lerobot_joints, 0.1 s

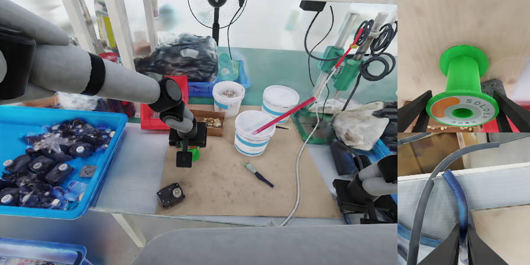R joints -61 83 -92 -109 -63 -34 -36, 281 -343 9, -2 -9 -100, 24 97 -9, 8. L joints -83 29 -101 -85 -45 -23 -35, 486 84 56, 26 -3 -97, 9 100 -1, 63. Torso joints 552. Base. Camera 63 59 546, 70 -1 -72, -2 -100 -1
{"right_j1.pos": -60.9, "right_j2.pos": 83.0, "right_j3.pos": -91.7, "right_j4.pos": -109.0, "right_j5.pos": -62.7, "right_j6.pos": -33.9, "right_j7.pos": -36.1, "right_grip.pos": 9, "left_j1.pos": -82.9, "left_j2.pos": 29.2, "left_j3.pos": -101.1, "left_j4.pos": -85.5, "left_j5.pos": -45.4, "left_j6.pos": -23.1, "left_j7.pos": -35.2, "left_grip.pos": 70, "t1.pos": 552.0, "forward.pos": 0.0, "left.pos": 0.0, "turn_left.pos": 0.0}

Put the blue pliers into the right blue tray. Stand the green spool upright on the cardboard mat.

{"right_j1.pos": -61.7, "right_j2.pos": 81.8, "right_j3.pos": -90.8, "right_j4.pos": -109.1, "right_j5.pos": -59.6, "right_j6.pos": -34.8, "right_j7.pos": -39.7, "right_grip.pos": 0, "left_j1.pos": -83.2, "left_j2.pos": 29.4, "left_j3.pos": -101.1, "left_j4.pos": -85.7, "left_j5.pos": -45.1, "left_j6.pos": -23.6, "left_j7.pos": -35.2, "left_grip.pos": 26, "t1.pos": 552.0, "forward.pos": -0.3, "left.pos": -0.3, "turn_left.pos": 0.0}
